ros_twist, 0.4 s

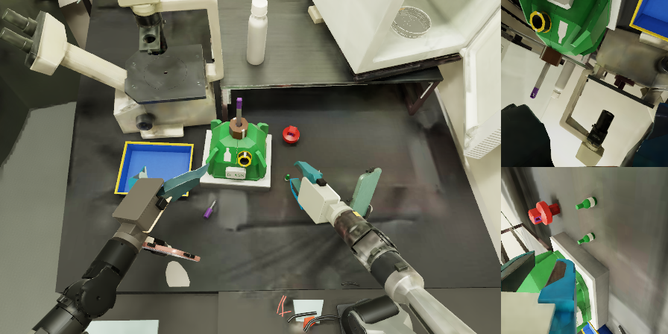R 343 -189 96, 78 18 -59, -62 17 -77, 26. L 336 95 209, 86 -45 -24, 31 83 -46, 48. Camera -2 10 846, 45 -10 -89, -12 -99 5

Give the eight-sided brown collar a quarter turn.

right_twist: {linear: {x: 0.002, y: -0.003, z: -0.002}, angular: {x: -0.01, y: -0.01, z: 0.01}}
right_gripper: {position: 0.025}
left_twist: {linear: {x: 0.099, y: -0.202, z: -0.004}, angular: {x: 0.64, y: -0.22, z: 0.04}}
left_gripper: {position: 0.049}
